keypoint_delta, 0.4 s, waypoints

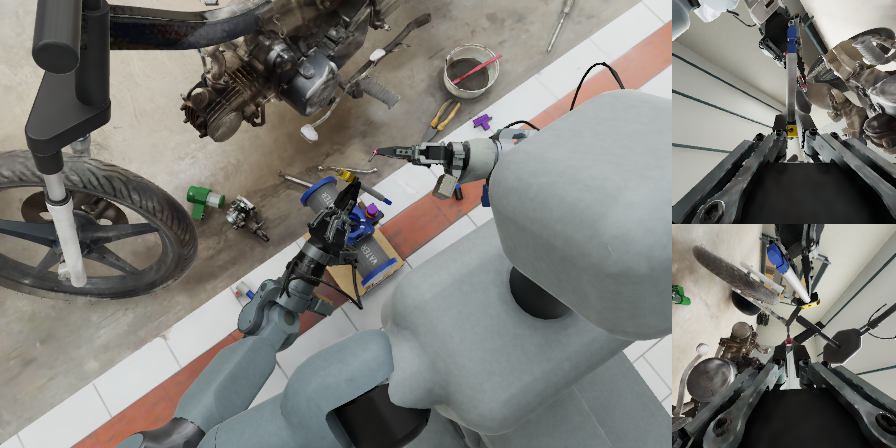R 83 924 377, -99 -14 2, 12 -95 -27, 9. L 33 908 305, 51 -26 82, -47 71 52, 11. Camera 1376, 0 97 25, 100 0 0

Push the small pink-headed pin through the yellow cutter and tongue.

R462471493505460471509481470 L498499500506494494495510506
